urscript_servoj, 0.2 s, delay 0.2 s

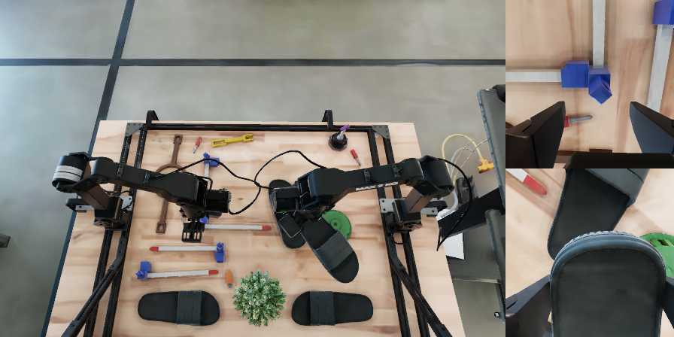R joints 5 102 85 -75 0 57, -26 -141 151, 0 -1 -100, 61 -80 1, 69. L joints -2 95 65 -63 0 -2, -12 184 95, -1 3 -100, -100 1 1, 46. Camera -294 14 1054, 43 0 -90, 1 -100 0
servoj([0.0944, 1.7740, 1.4918, -1.3134, 0.0024, 0.9985]) # right
rq_move(35) # right
servoj([-0.0423, 1.6655, 1.1384, -1.0914, 0.0073, -0.0322]) # left
rq_move(107) # left

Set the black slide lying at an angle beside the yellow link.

servoj([-0.1343, 1.8315, 1.5745, -1.3379, 0.0003, 1.3536]) # right
rq_move(165) # right
rq_move(109) # left
